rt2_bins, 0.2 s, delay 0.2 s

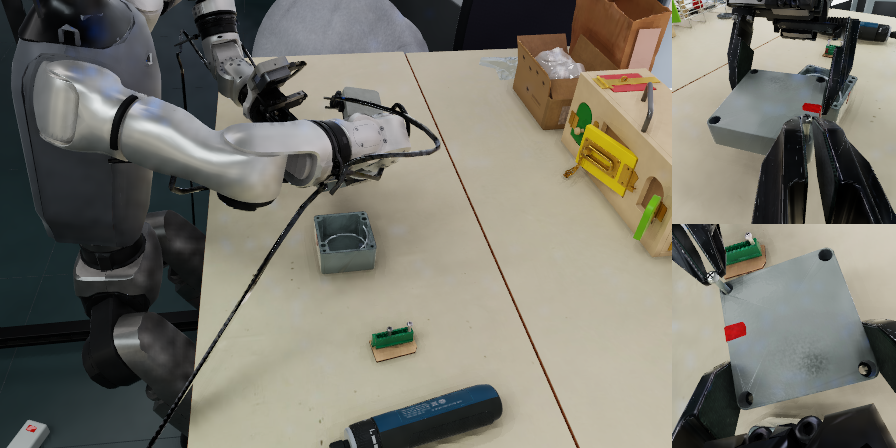R 285 11 75, -24 66 -71, 95 32 -2, 75. L 234 57 100, 55 -81 -18, -83 -56 1, 6. Camera 224 -698 580, 6 76 -65, 100 -8 1

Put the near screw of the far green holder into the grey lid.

0 128 128 128 129 128 127 63 128 128 127 128 128 128 250
